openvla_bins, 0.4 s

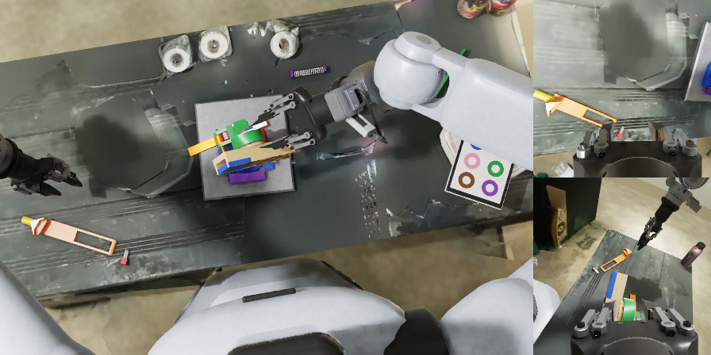R -11 -70 1135, -72 25 65, -43 -89 -14, 38. L -381 21 1320, 37 29 88, 90 -34 -26, 49. Camera 1500, 0 -16 -99

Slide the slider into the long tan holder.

121 138 131 103 135 136 110 98 138 149 123 109 133 135
